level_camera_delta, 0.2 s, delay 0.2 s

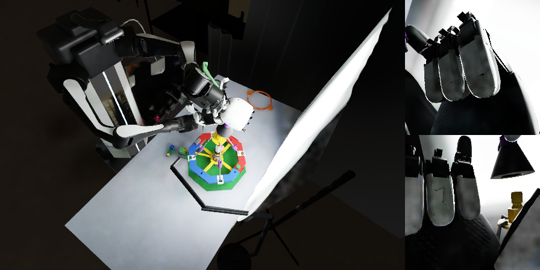R 36 661 536, 9 -62 -78, -97 13 -21, 90, tips 35 125 70, 36 9 77, 23 74 8, 39 72 -5, 53 72 -17. L 94 650 468, -17 98 -4, 93 15 -33, 23, tips 31 -97 71, 31 -47 73, 20 -74 9, 32 -73 -5, 47 -73 -20. Camera 1024, 0 84 54, 100 0 0

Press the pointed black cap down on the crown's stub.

R500500500500500500505t500500500i500500500 L492499496501502502477t500500500r500500500
